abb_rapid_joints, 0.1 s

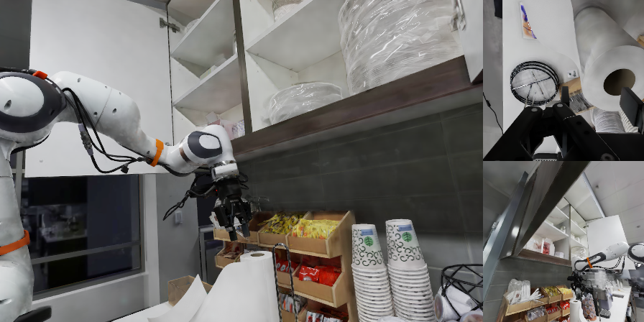R joints -4 -11 2 -119 -13 111 83, 511 -76 342, 3 -21 -98, 99 14 0, 56. Camera 15 -633 447, 68 72 15, 73 -68 -9
MoveAbsJ [-4.4,-11.1,1.6,-119.0,-13.3,110.7,82.8], vmax, fine, tool0;
g_MoveTo 56.5;

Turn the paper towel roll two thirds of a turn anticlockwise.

Stop;
